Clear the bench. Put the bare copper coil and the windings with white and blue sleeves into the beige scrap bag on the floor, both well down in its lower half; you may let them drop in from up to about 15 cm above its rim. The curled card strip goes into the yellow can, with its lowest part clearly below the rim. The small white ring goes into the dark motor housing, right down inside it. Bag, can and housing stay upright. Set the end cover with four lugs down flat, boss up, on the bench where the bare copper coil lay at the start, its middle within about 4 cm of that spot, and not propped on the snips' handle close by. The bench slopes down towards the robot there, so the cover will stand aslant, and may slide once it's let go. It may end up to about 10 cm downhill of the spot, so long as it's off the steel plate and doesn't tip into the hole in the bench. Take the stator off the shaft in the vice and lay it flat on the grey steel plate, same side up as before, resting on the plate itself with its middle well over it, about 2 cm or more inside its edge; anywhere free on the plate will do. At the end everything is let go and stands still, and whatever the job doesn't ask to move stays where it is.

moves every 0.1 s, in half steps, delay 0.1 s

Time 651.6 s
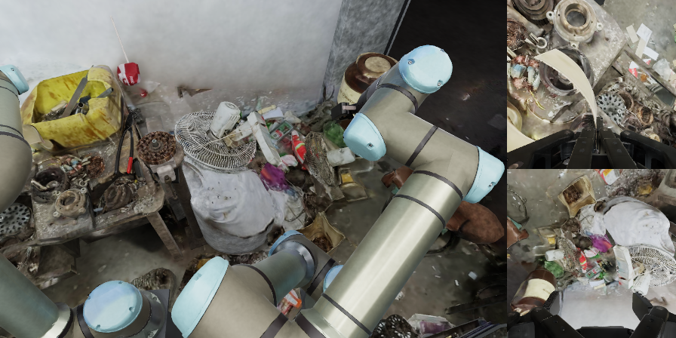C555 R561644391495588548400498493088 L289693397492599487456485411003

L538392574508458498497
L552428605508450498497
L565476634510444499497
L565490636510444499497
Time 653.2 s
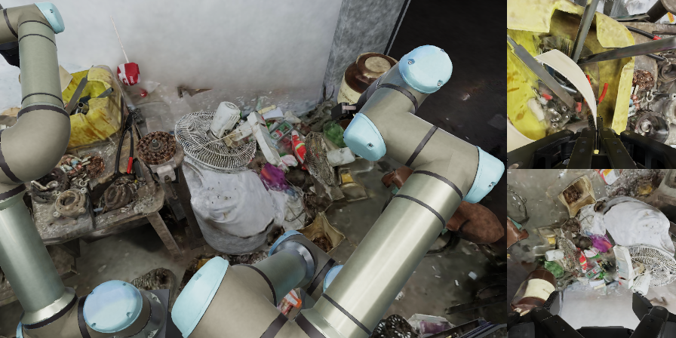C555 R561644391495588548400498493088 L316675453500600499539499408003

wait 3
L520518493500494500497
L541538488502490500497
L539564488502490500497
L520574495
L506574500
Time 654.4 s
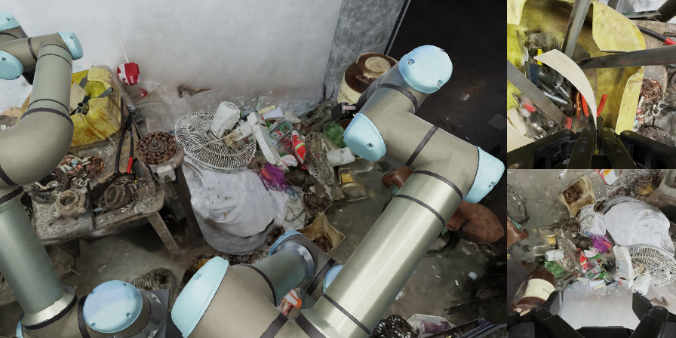C555 R561644391495588548400498493088 L321694451500600500543500410003

L500512500
L500506500498500498527
L502506500498500498527
L500506500498500500526
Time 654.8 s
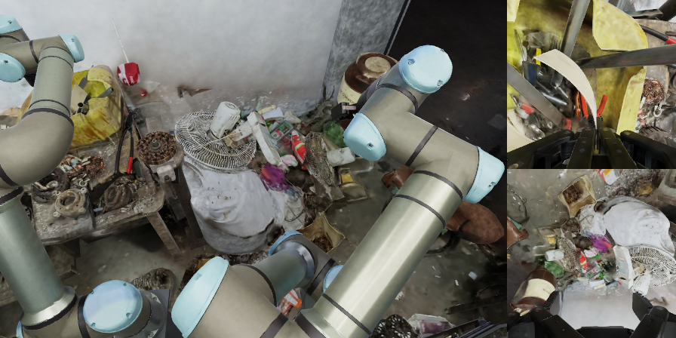C555 R561644391495588548400498493088 L321695451500600500543500410010

L500506500500500500514
L500506500
L502504500
hold
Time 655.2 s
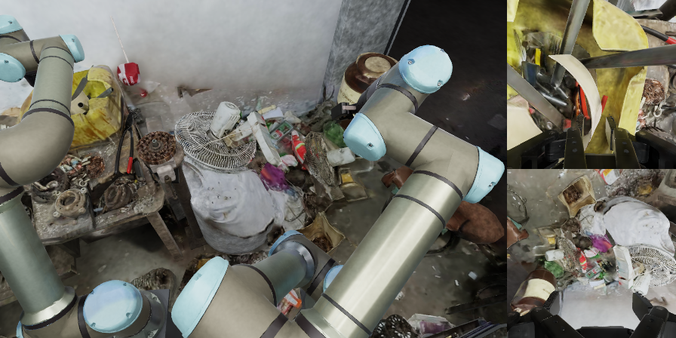C555 R561644391495588548400498493088 L321695451500600500543500410030

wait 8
L498462498
L498422494
L501406474502522502509
L505422452506544504509
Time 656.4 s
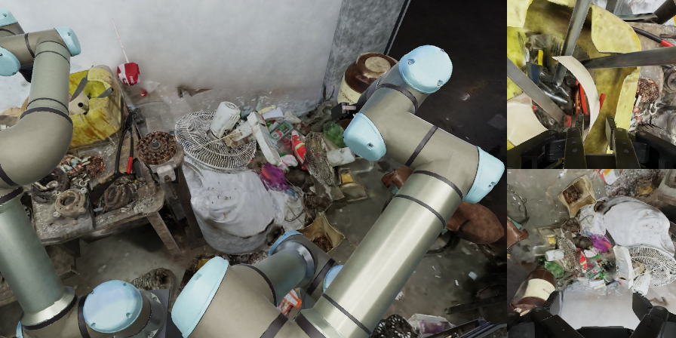C555 R561644391495588548400498493088 L321688451500600500542500409030

L506466432508564506519
L506494430508566508511
L506514430508568508520
L506512430508568508510
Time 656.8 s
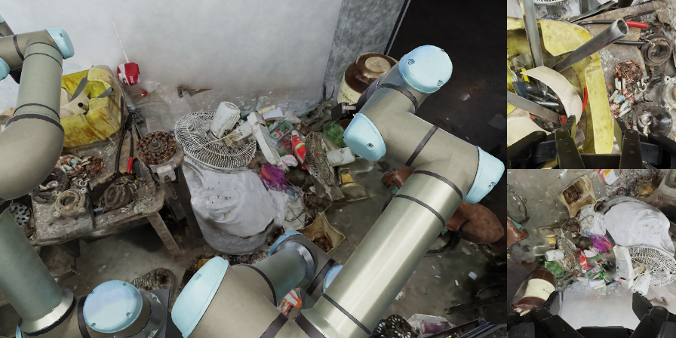C555 R561644391495588548400498493088 L323682440497600505507505400050

L508516430508568508519
L512520433508568508510
L515530437508568506517
L517536439508568506508
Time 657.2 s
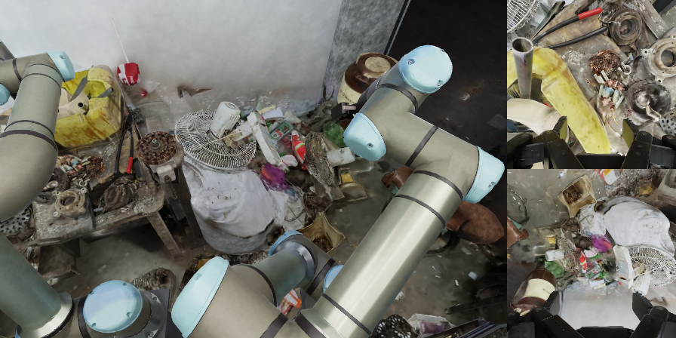C555 R561644391495588548400498493088 L324686427496599511465509407070

L525552445506570506513
L531562452508570508505
L540584462508568508507
L548598467508566506500
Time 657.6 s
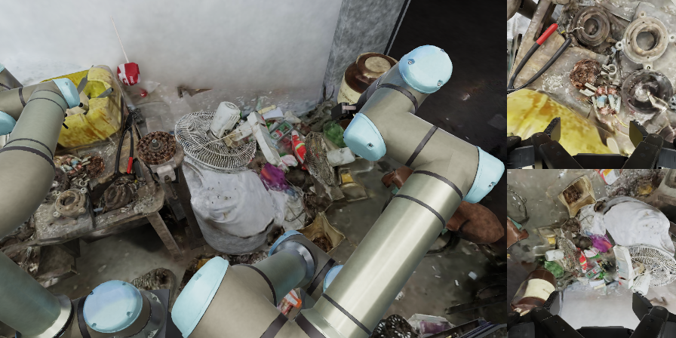C555 R561644391495588548400498493088 L329696418497599517428510431083

L553612477506562506500
L555614481506560506500
L545594486506548506500
L537576488504538504500
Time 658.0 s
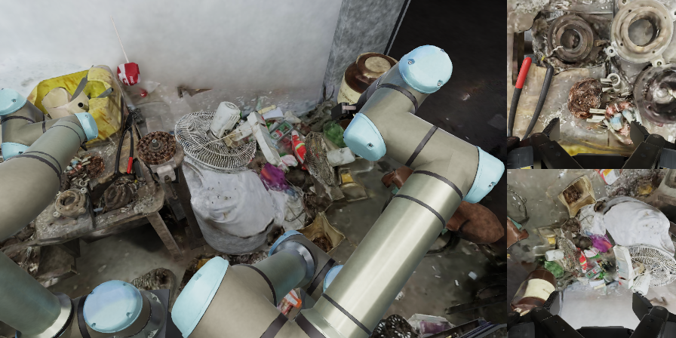C555 R561644391495588548400498493088 L338715413501598521407509463085

L518538495502520502500
L510518499500508500500
hold
hold
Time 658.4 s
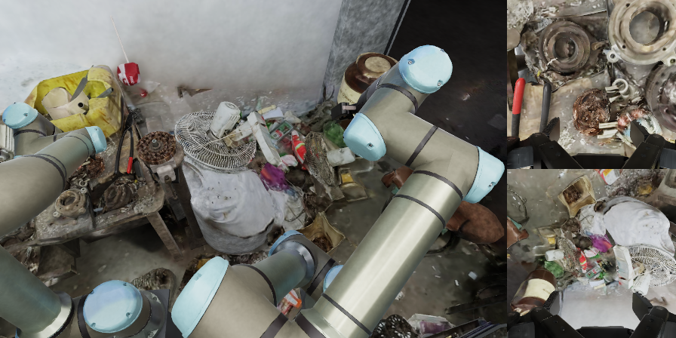C555 R561644391495588548400498493088 L342722412502597523403508475085

hold
hold
L502532508500506502500
L503564514500512502500
L503586518500514504500
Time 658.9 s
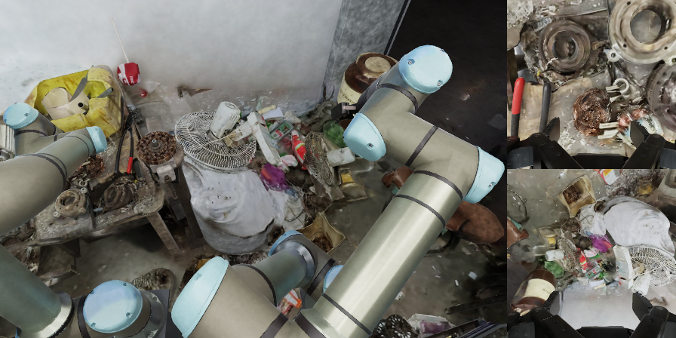C555 R561644391495588548400498493088 L342725413502597523403508477085

L503582516500510502500
L503572514
L501566512
L502548508
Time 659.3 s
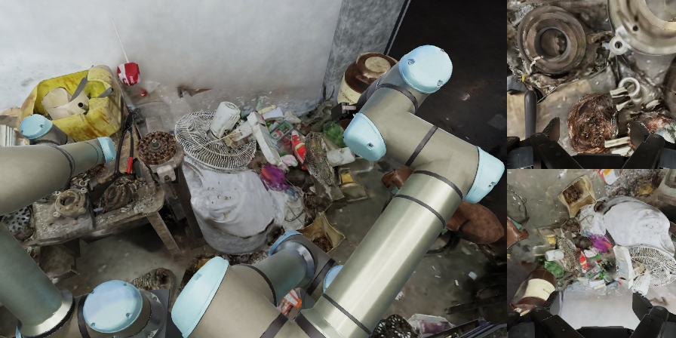C555 R561644391495588548400498493088 L342738416502597523402506482085

L502534506
L502514502
L500508500
L500502498500500500460
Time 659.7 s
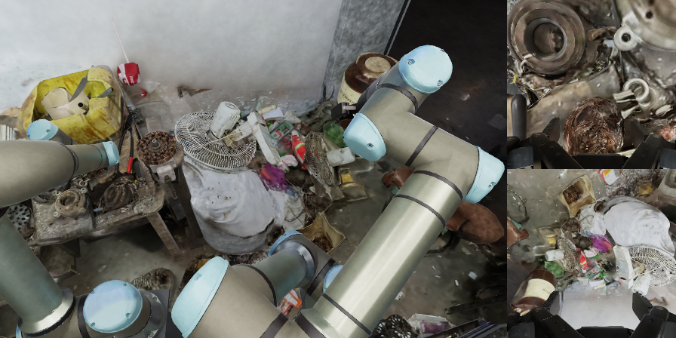C555 R561644391495588548400498493088 L342744417502597523402506482085

L500502498500500500460
L500500498500500500460
L500500500498500500460
L500500500498500500460
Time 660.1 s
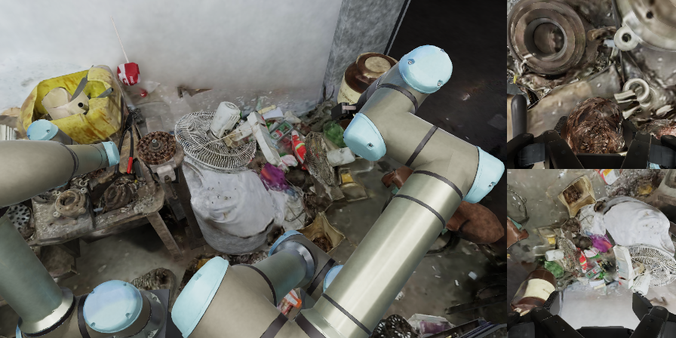C555 R561644391495588548400498493088 L342744417502597523402507482068

L500500500500500500460
L498502500
L500502498
L500502498
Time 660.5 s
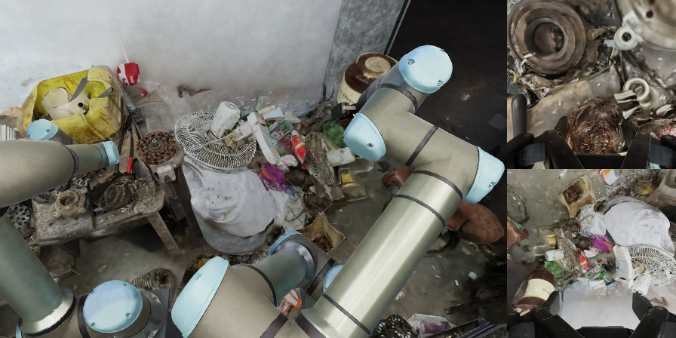C555 R561644391495588548400498493088 L342744417502597523402507482068

hold
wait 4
L500462496
L500424494
L505384490500504502490
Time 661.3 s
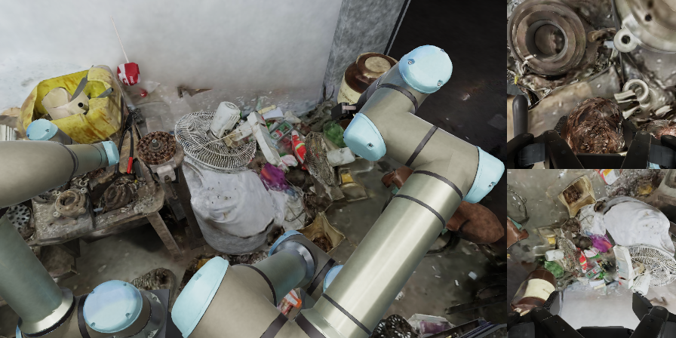C555 R561644391495588548400498493088 L343741417503597522402507482068

L509376484502506502490
L536378460504520502490
L557384441506532500490
L584398421506544502490
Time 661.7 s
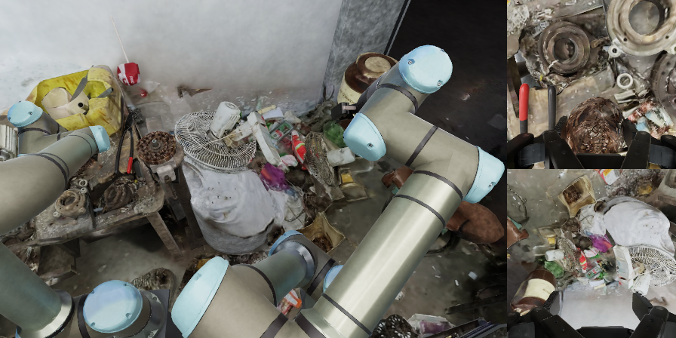C555 R561644391495588548400498493088 L346720412503597523401506489068

L589404415506548502490
L597410409506550502490
L595410409506550502490
L601414411508550502490
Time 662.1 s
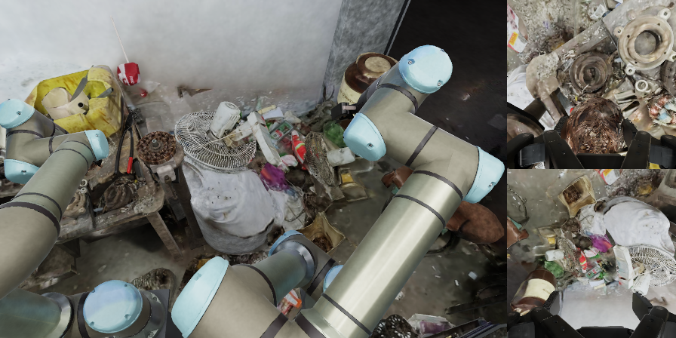C555 R561644391495588548400498493088 L362703397510597524402505519068

L605416414508552500490
L617426420508554498490
L624434427506554498490
L638452439506552498490
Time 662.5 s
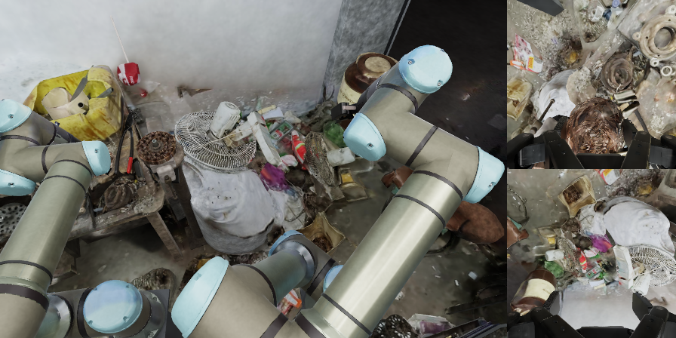C555 R561644391495588548400498493088 L382688382518595524413503550068

L643462448506552498490
L652480462506550496490
L656490470506548494490
L659506487506544492490
